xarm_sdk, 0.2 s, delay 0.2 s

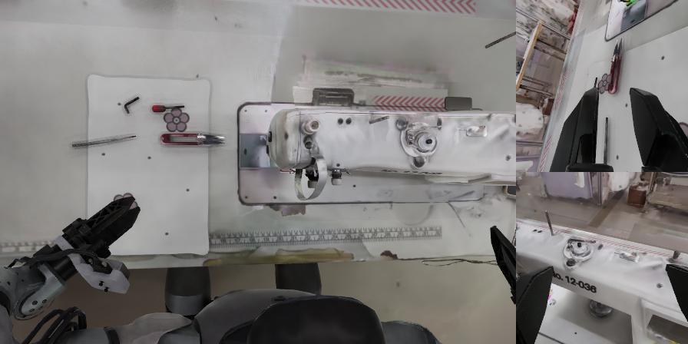R 170 -272 308, 87 40 -28, 41 -91 -3, 82. L 151 203 95, 63 -70 -34, -60 -17 -78, 23. Camera 207 118 752, 1 -15 -99, 5 -99 15
right.set_servo_cartesian([170.2, -272.3, 308.1, -174.4, -73.6, 19.1])
right.set_gripper_position(849)
left.set_servo_cartesian([151.3, 203.4, 95.2, -113.4, -31.9, -125.3])
left.set_gripper_position(236)

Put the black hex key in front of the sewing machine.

right.set_servo_cartesian([170.2, -272.2, 308.1, -174.5, -73.5, 19.2])
right.set_gripper_position(850)
left.set_servo_cartesian([183.6, 207.1, 91.0, -119.6, -38.9, -117.8])
left.set_gripper_position(246)
